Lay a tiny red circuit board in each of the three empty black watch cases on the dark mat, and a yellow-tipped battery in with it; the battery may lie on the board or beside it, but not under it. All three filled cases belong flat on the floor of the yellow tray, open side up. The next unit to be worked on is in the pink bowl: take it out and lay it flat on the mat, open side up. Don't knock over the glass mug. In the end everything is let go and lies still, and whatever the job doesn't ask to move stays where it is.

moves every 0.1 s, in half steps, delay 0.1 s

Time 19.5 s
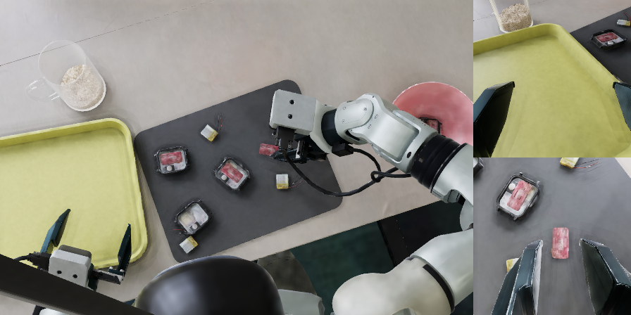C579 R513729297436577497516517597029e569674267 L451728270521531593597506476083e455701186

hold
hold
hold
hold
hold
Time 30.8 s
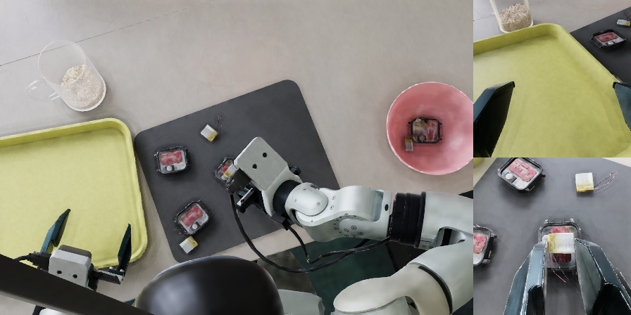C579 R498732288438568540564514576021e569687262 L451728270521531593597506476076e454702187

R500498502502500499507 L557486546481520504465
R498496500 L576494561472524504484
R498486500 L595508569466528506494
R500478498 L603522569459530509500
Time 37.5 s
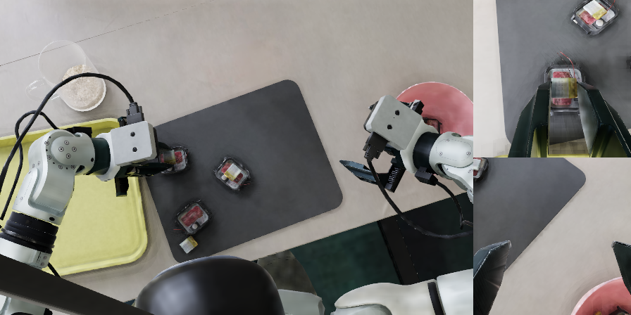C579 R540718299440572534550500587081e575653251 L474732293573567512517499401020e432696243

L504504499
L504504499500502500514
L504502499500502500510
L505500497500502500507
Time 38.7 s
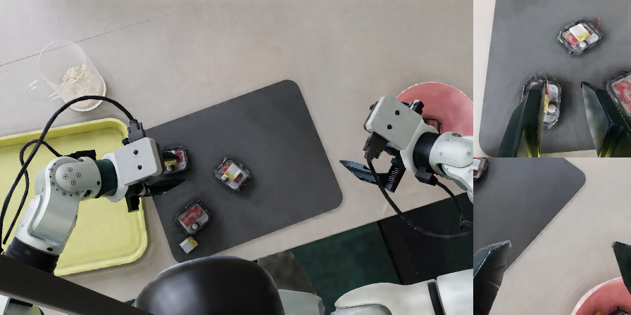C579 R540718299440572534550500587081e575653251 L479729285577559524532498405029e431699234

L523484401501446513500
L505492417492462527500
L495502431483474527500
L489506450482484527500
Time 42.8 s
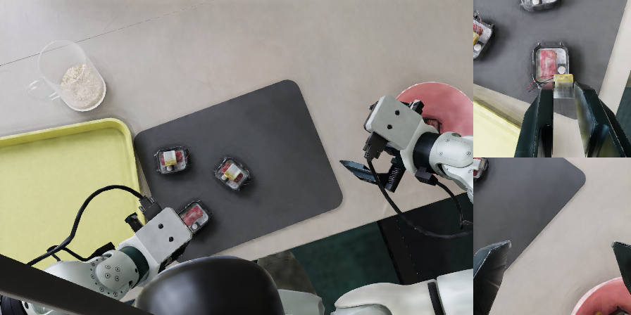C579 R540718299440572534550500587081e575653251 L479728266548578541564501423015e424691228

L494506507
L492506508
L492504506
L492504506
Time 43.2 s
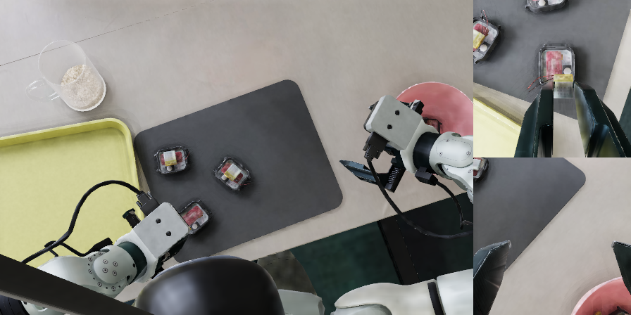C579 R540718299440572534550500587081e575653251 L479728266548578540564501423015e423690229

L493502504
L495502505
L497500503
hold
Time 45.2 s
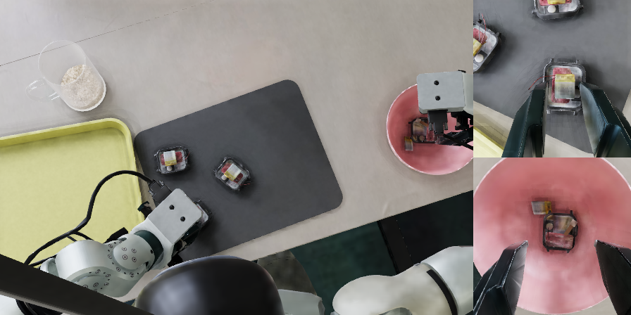C579 R569723304470595493501508600053e573671262 L482732271544579543569500428025e428696233

L500476498500504498500
L497480495501508496500
L495488495503512497528
L495490497505512497528
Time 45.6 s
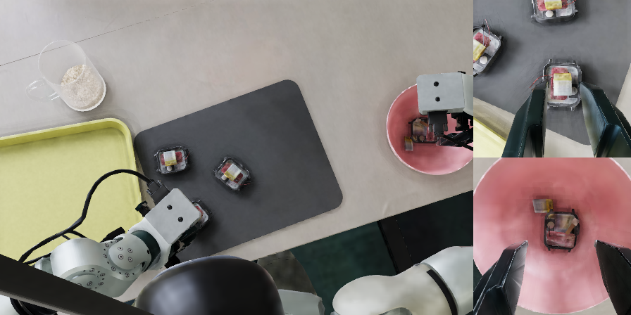C579 R570723303471595492500508600053e573671262 L482730270546579541567499426030e427694234

Re497488505 L498492501505508497517
Re497488505 L500492502
L501494504
R501504494 L499496504
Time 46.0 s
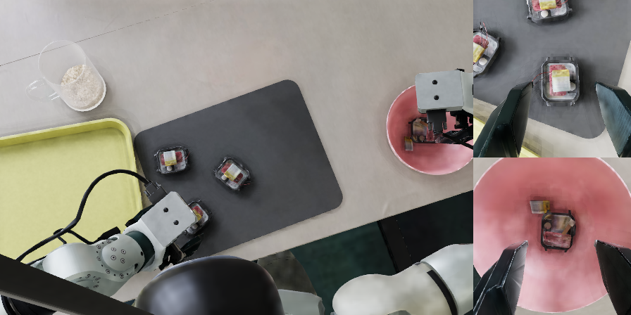C579 R569723304471595492499508600053e573669263 L481729270549578540564499423052e425693233

L499496504
R499496504 L499496504
hold
hold
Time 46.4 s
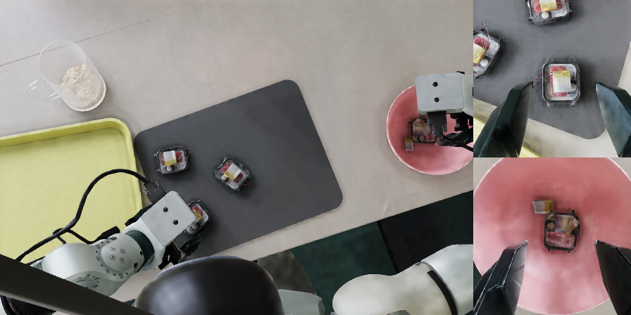C579 R569723304471595492500508600053e573669263 L481729270549577540564500423052e425692233

hold
hold
hold
L503516503
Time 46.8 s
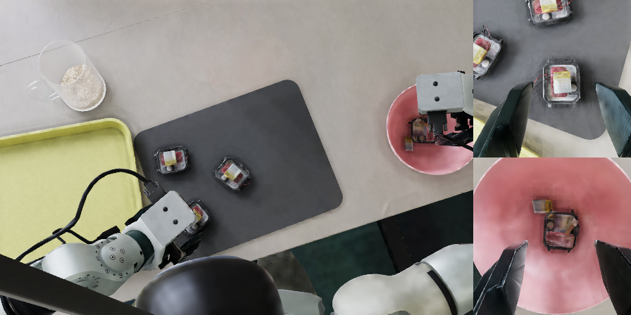C579 R569723304471595492500508600053e573669263 L481729270549577540564500423052e425693232

L506534508
L505540505
L501536502
L500522500
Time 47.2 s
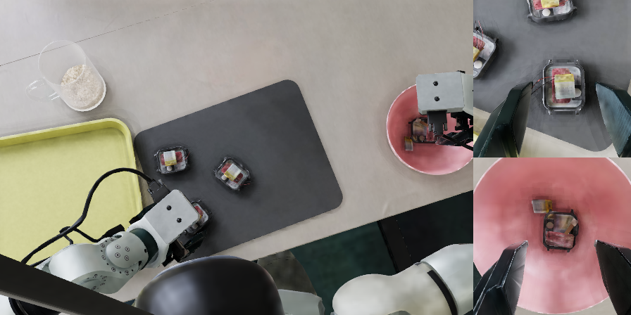C579 R569723304471595492500508600053e573669263 L482733271549577541564500423052e426694232

L502512499
L503506497498500500477
L503504497498500500477
L503502497498500500486
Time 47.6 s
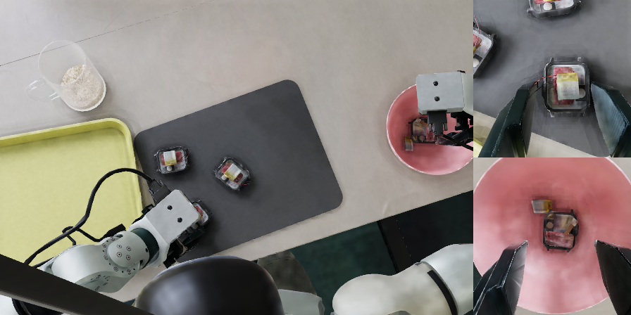C579 R569723304471595492500508600053e573669263 L482734271549577541564500423040e427695232

L501500496498500500492
L501488496498500500492
L501476496500500500492
L487462505
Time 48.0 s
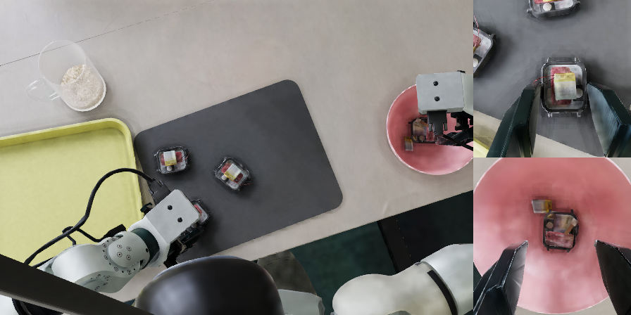C579 R569723304471595492500508600053e573669263 L482734271549577541564500423037e426694232

L472456514
L435456532500498500490
L414458544
L394468559500494498490
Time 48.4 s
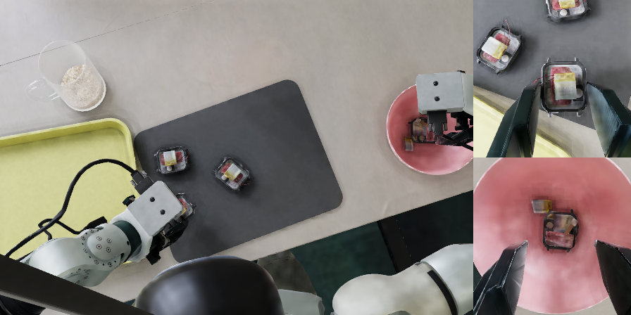C579 R569723304471595492500508600053e573669263 L475728273548578540564499423037e423688231

L392474569505496497490
L385490570504496499490
L381504571506496501490
L405526554504496501490
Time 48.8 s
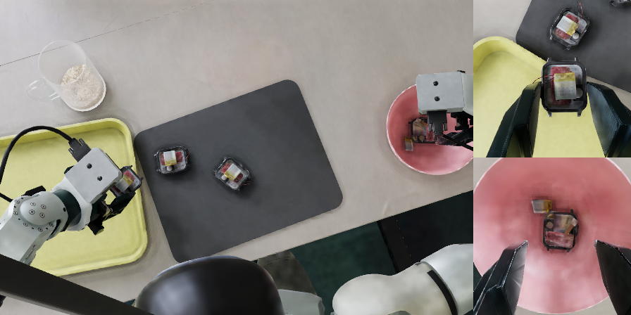C579 R569723304471595492500508600053e573669263 L457725283549577540566497425037e419680228

L427544539
L462542520
L477534511
L488520506
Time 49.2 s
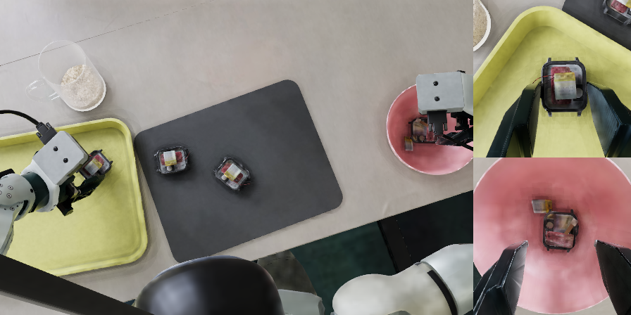C579 R569723304471595492500508600053e573669263 L447732289548577541567498426037e420682229

L492512506
L493502504
L493502503
L494502501
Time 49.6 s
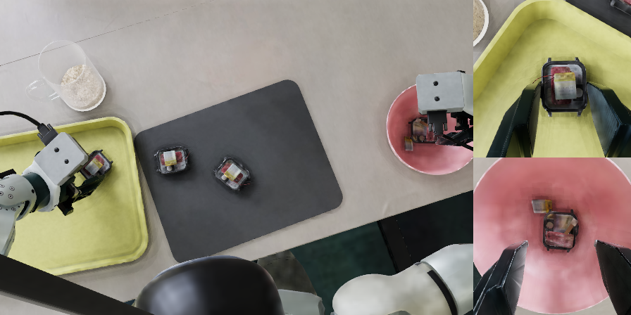C579 R569723304471595492500508600053e573669263 L446734290549577542567498425037e421683230

L494502501
L494502501
L494502501
L494502501
L494502501
L494500501
L496500501
L496500499500498502514
L496500499500498502511
L500496500502500500508
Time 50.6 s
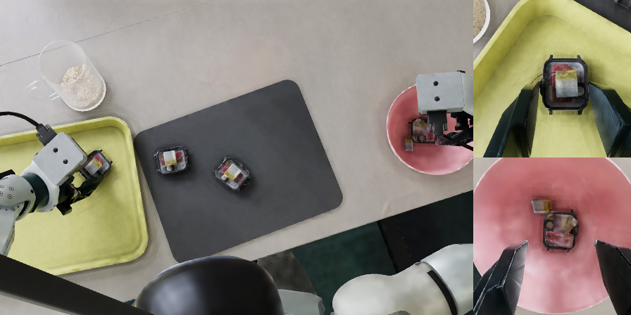C579 R569723304471595492500508600053e573669263 L445735289547577542568499426043e421683229

L504490501
L504480501
L505472503
L519454506502508499500
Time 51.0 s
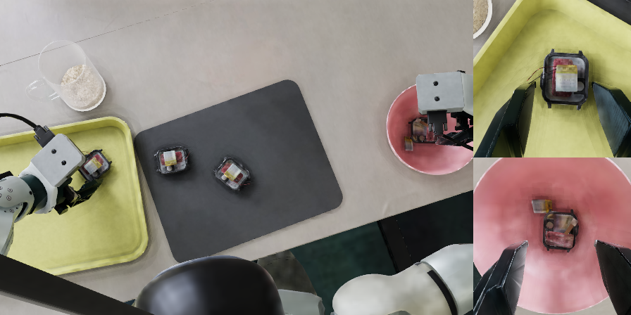C579 R569723304471595492500508600053e573669263 L444734289546578542568500427047e420683229

L533442508503516497500
L568450508503536497506
L595468508501552496506
L612492505500564500500
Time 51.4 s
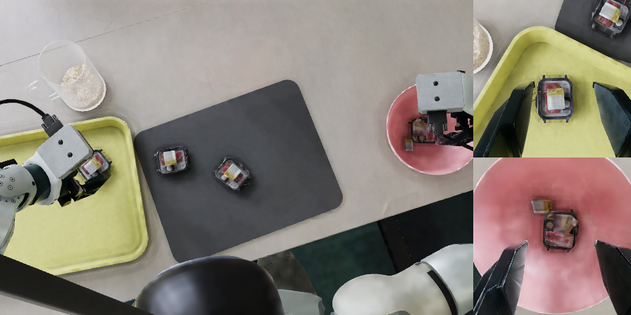C579 R569723304471595492500508600053e573669263 L452726291552577537558500419050e421680233

L608510503498566501500
L590520500500556502500
L574522501500548502500
L541514499502528500500
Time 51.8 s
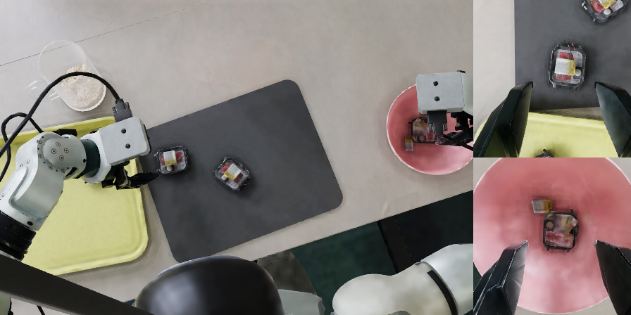C579 R569723304471595492500508600053e573669263 L470728292562577516526499404052e426684244

L520504501502514500500
L506496501
L506494501
L508492502
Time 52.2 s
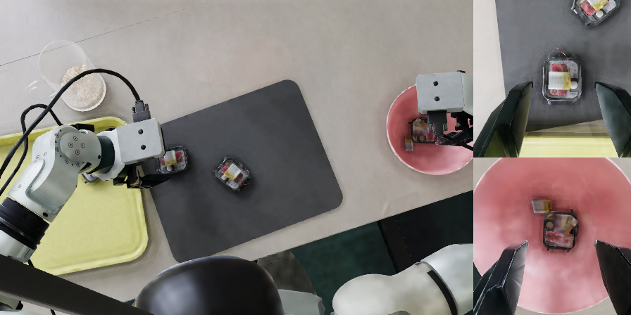C579 R569723304471595492500508600053e573669263 L472730292562577511519498402052e428685247

L508490502
L506492501
L506494501
L504496501
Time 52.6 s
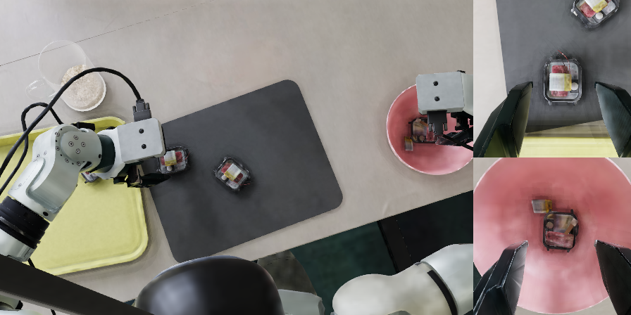C579 R569723304471595492500508600053e573669263 L473729292562577511518499402052e428685247

hold
hold
hold
L504518501
L510536500
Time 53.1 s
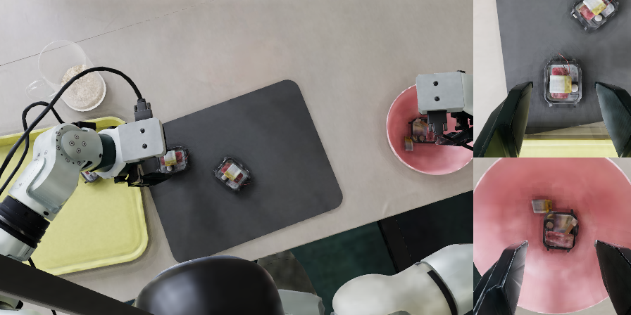C579 R569723304471595492500508600053e573669263 L473729293563577511517499402052e428685247

L508540500
L500534500
L498520501
L498514500
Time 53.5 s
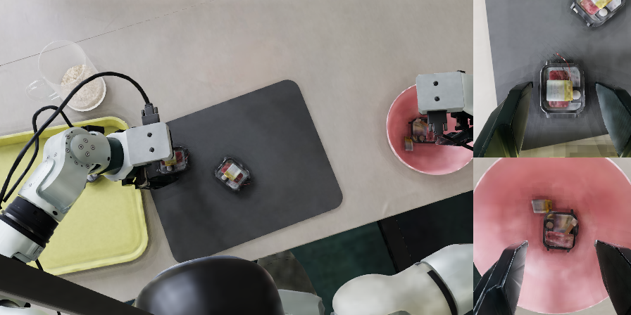C579 R569723304471595492500508600053e573669263 L475734292563577510517499401052e430687248

L498508500500500500477
L498506500500500500477
L498504500500500500486
L499500498498498500492
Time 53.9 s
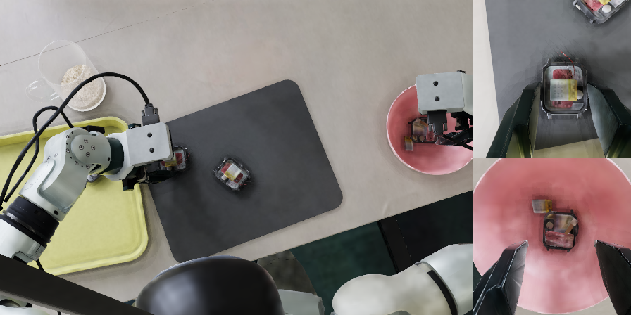C579 R569723304471595492500508600053e573669263 L475735293563577511517500401037e430688248

L499488498498498500492
L500476498498498500492
L484460488
L472448477
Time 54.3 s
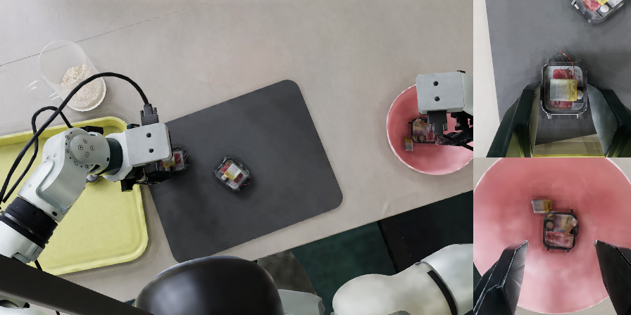C579 R569723304471595492500508600053e573669263 L474733292562577511517499402037e429686246

L440448447500502498490
L424454423
L408474409
L412486410505506495490
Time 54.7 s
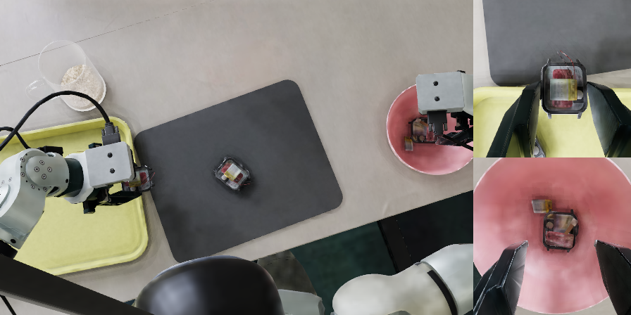C579 R569723304471595492500508600053e573669263 L461727282561579510519498402037e421680236

L435514436505506495490
L456532461507506496490
L480538487505504495490
L487536495e504528493
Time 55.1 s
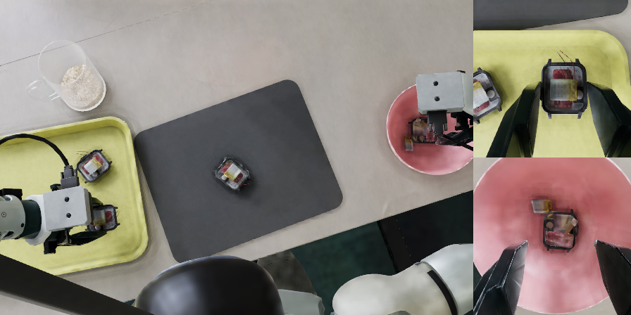C579 R569723304471595492500508600053e573669263 L450730270564577509516498401037e418675225

L494526499
L492516500
L491504502
L496502499
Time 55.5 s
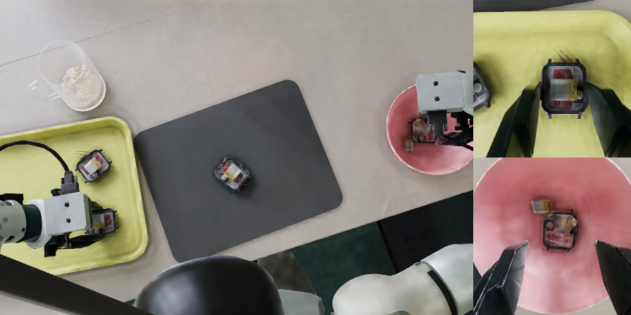C579 R569723304471595492500508600053e573669263 L450734270564576509515499401037e419679225

L496502499
L496502499
L496502499
hold
hold
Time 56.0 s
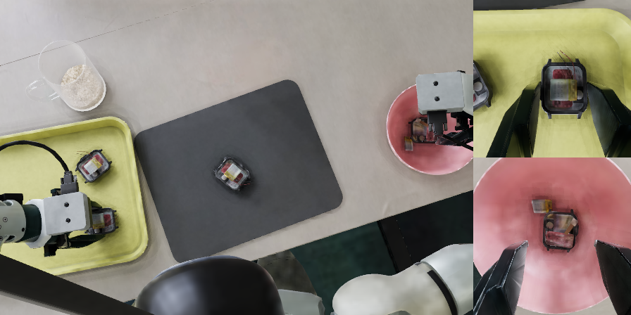C579 R569723304471595492500508600053e573669263 L450734270564576509515499401037e419679225

hold
L499500498500498502514
L498500500500498502511
L500496500500500500508
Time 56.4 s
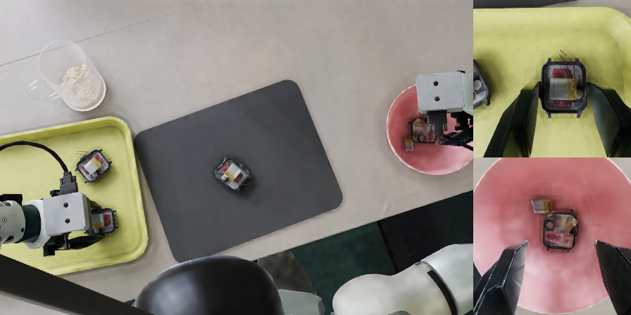C579 R569723304471595492500508600053e573669263 L449735270563577509516499401043e419679224

L501494502
L501484502
L501476502
L521460509501510502500
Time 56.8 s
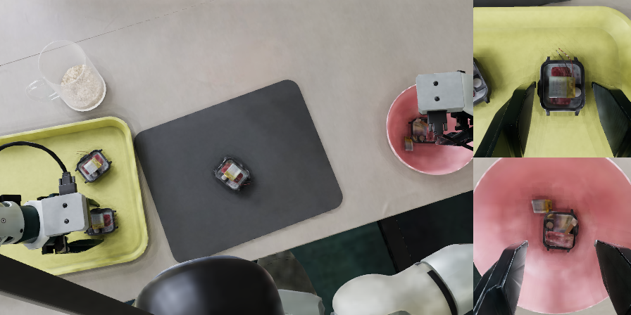C579 R569723304471595492500508600053e573669263 L449734270563577509516499401047e419679225

L540450515501520506500
L583456530499542512506
L612474538497558520506
L630498541498570524500
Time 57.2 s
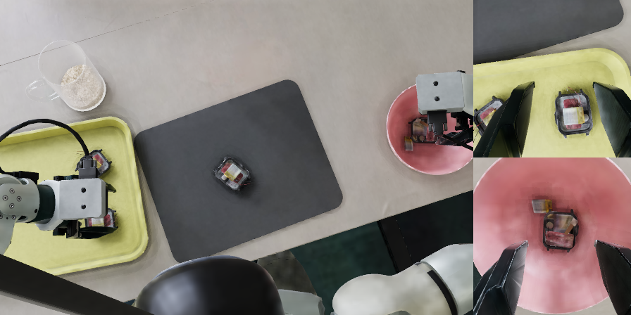C579 R569723304471595492500508600053e573669263 L459725275562579500498502400050e421678232

L620512538499570531500
L618524540503568530500
L617528544507568530500
L594528538509558525500
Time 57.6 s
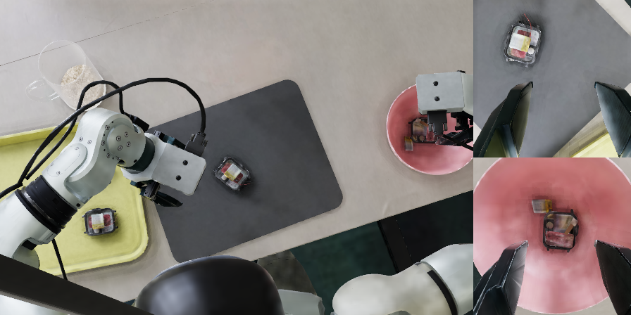C579 R569723304471595492500508600053e573669263 L485725284546586478455501411052e436683256

L570526535510546521500
L529518523507524512500e557478528
L509508514504512507500e524480514
L497502503
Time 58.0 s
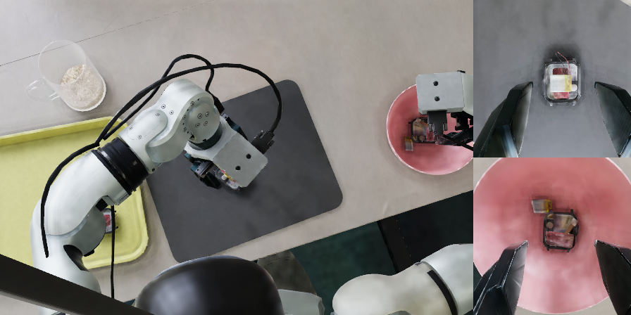C579 R569723304471595492500508600053e573669263 L496728289531591473434499425052e453682266

L504498499
L506496501
L506494501
L504496501
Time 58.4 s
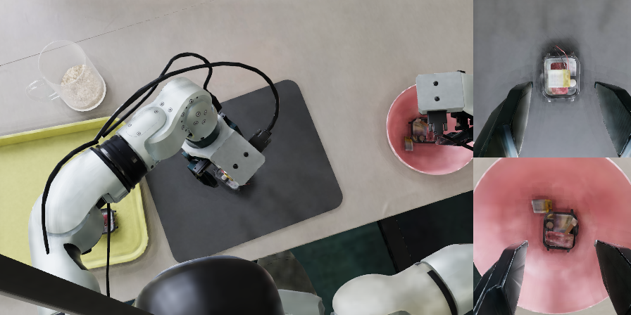C579 R569723304471595492500508600053e573669263 L496729289530591472434499425052e453681267

hold
hold
hold
R496522499500504500500 L505516497502498500500
R494542501500506500500 L507534496502496500500
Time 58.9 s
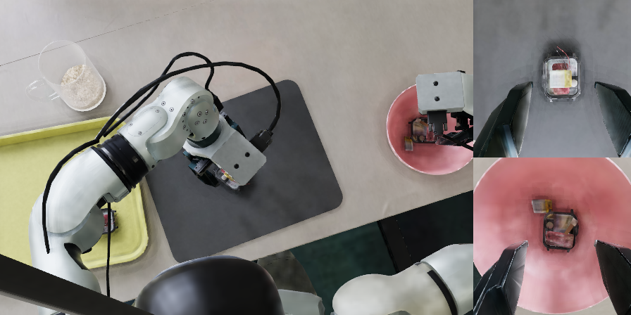C579 R569723304471595493500508600053e573670263 L497728289530591473434499425052e453681267

R492556498498506500500 L503540495
R496556499 L498534500
R503540497 L496520501
R505528497 L498512501
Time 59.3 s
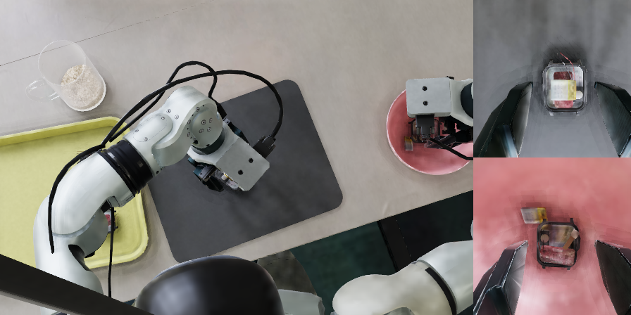C579 R568731304470595494503508600053e572673264 L498733288531591473435500424052e454683266

R505514495 L496508499500498500477e499488504
R501510496 L496508499500498500477e499486504
R501504496498500500473 L497504495496498499486
R501504496498500500473 L499500496496500499492
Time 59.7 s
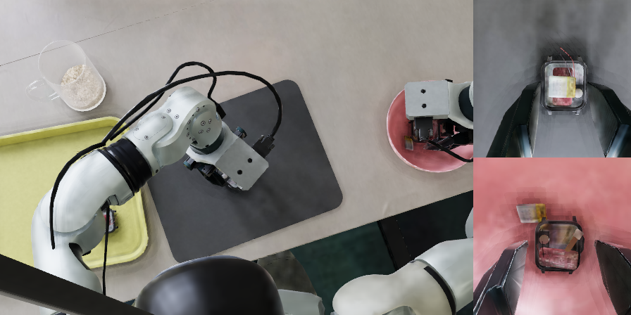C579 R568733304470595494503508600047e571675265 L497734289531592475435501424037e454681267

R501504496498500500483 L499488498498500501492
R501504496498500500489 L499476498498500501492
R501490496498500500489 L475462500500490500490
R501478496498500500489 L450454503500480498490
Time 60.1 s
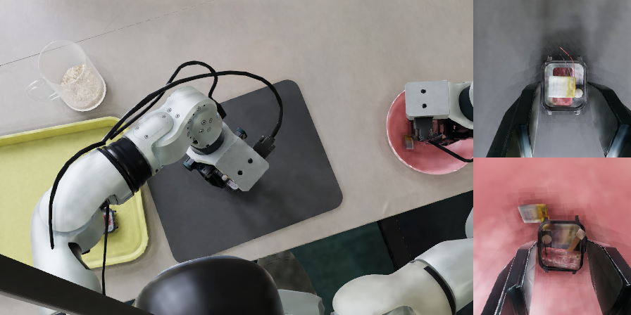C579 R568733304470595494503508600037e571674264 L497732288530592473435499424037e452680266

R497454497 L405456503500466498490
R492434500 L381460499500456498490
R467406499 L358470500500448498490e395460432
R443386497503504505490 L361476496501448496490e412464426
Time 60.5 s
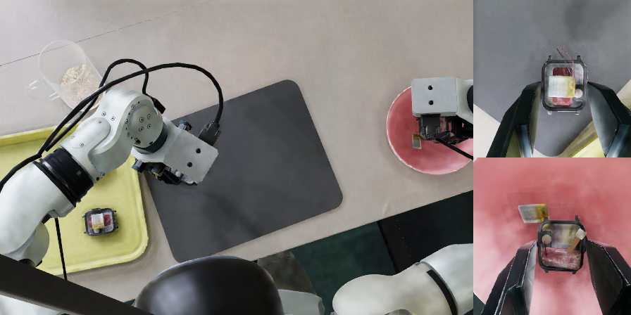C579 R569725303472596493504509600037e573669262 L477726289534592481454498411037e437676260

R406404488501506504490 L359486496501450496490
R377432484499508504490 L357494498501448496490
R357476479499508504490 L353500505503448497490
R357500479500510502490 L348508508503446497490
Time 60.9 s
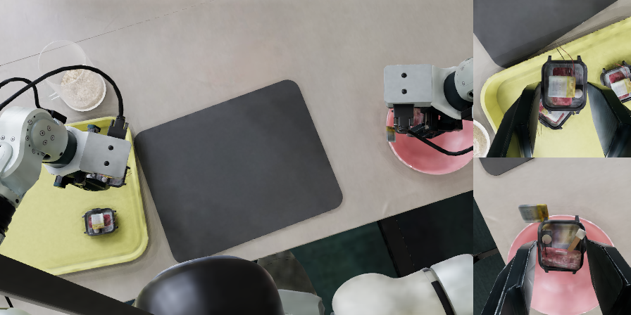C579 R554711302471596494507508599037e574660259 L451725287538592491483498401037e425672248

R363528478500510502490 L377526508503456497490
R369540480500512500490 L404538508504464499490
R381556481502512499490 L445536508504478499490
R389566482502512499490 L472530508506488501490
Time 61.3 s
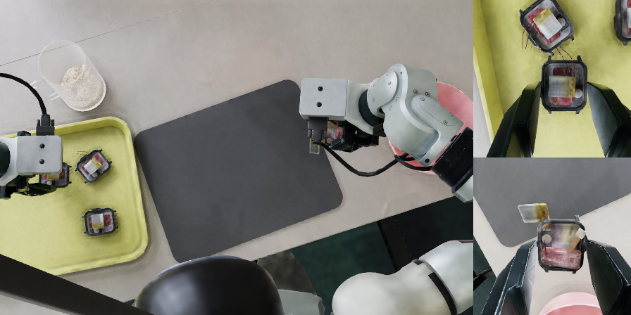C579 R529717298469595495512509599037e570666266 L432731286540592500506497400037e423674244

R421570488503510497490 L488518507504494501490
R448568494503508497490 L491512504
R479552501503504497490 L489506502
R491538504 L490502500
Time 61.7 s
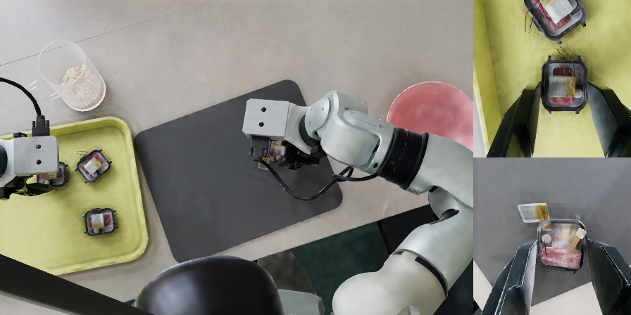C579 R515729295470595496517510598037e563678273 L431734287541591502508498400037e424676245

R498520510 L492500500
R493510504 L492500500
R493502504 L489500502
R493498503 L492500500
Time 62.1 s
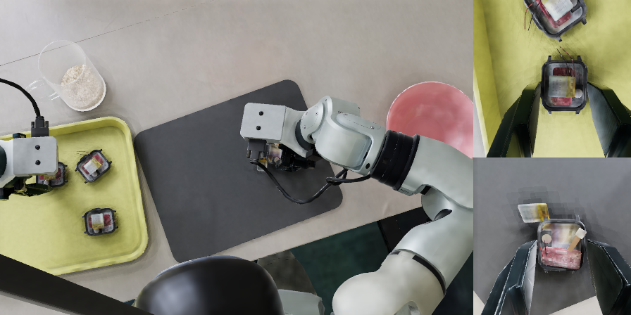C579 R515734295471596496518509598037e562680273 L430734287540591502508498400037e424677245

R493496503 L494500501
R493496503
R493496503
R493496503
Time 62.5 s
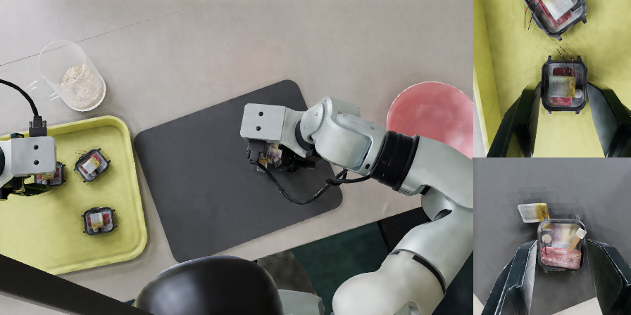C579 R515734295471596496518509598037e562681273 L430734287540592503509499400037e424676245

R493496503
R495496503
R497498503
hold
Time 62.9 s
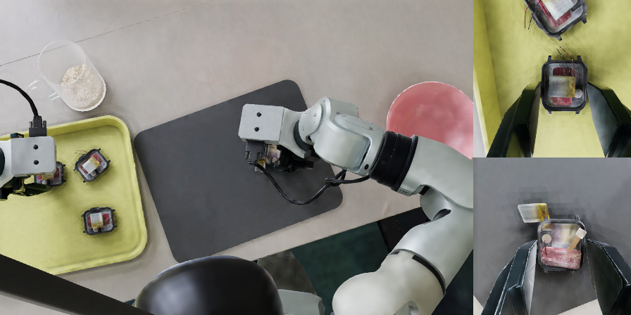C579 R515734295471596497517508598037e561681273 L430734287540592503510499400037e424676245

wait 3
R500498500500500500514 L500500500500500500514
R500498500500500500511 L500500500500500500511
R500496500500500500508 L500496500502500500508
R500496498 L502494500
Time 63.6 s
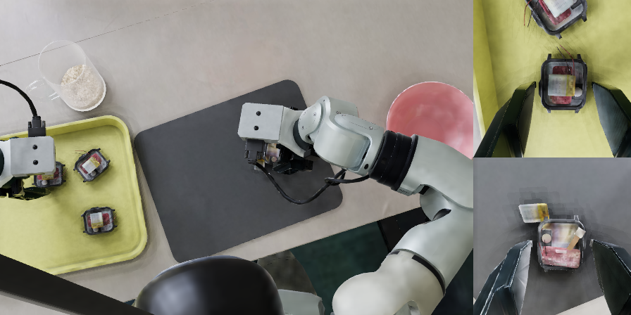C579 R514733296470595497517508598046e561681273 L429734287540592503510499401047e424676244

R502488499 L502486500
R502480499 L505478503
R507456497505502513500 L499454504501502494500
R510440492510502527500 L497436503501502488500
